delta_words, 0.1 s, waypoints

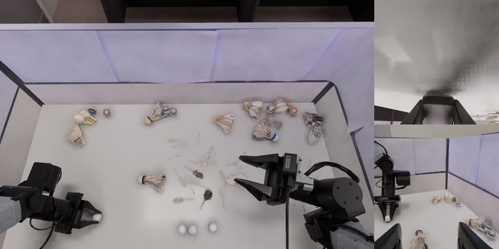R 127 525 135, -96 -10 28, 28 0 96, 50. L -265 747 53, 58 81 -9, 14 1 99, 24. Camera 763, 0 90 43, 100 0 0

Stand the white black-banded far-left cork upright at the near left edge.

R right 0 tipaway 0 open 1 L up 1 near 7 tipnear 2 close 6
